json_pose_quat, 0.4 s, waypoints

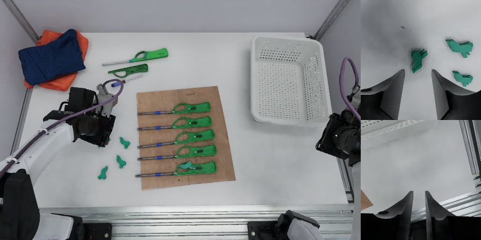R 226 -400 185, 45 -20 -87, -40 -92 0, 20. L 295 265 42, 31 -14 -94, -39 -92 1, 37. Camera 10 10 870, 39 -2 -92, -1 -100 1
{"right": {"position": [0.226, -0.400, 0.185], "rotation": [0.053, 0.947, -0.195, 0.249], "gripper": 0.020}, "left": {"position": [0.295, 0.265, 0.042], "rotation": [0.038, 0.966, -0.196, 0.166], "gripper": 0.037}}

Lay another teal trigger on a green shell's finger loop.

{"right": {"position": [0.226, -0.400, 0.184], "rotation": [0.051, 0.947, -0.194, 0.250], "gripper": 0.018}, "left": {"position": [0.297, 0.264, 0.020], "rotation": [0.039, 0.964, -0.204, 0.168]}}
